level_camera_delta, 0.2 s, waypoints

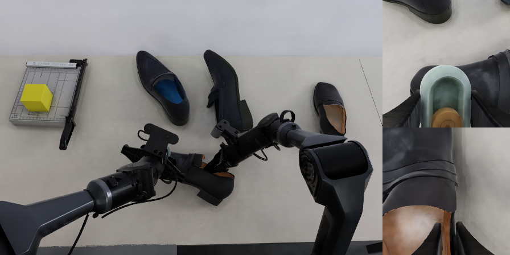R 81 819 303, -71 66 -25, 40 66 64, 13. L -55 739 303, 12 82 56, 90 14 -41, 42. Camera 859, 3 88 47, 100 -4 0

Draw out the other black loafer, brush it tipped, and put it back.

R500500500500500500487 L475499517495494497458
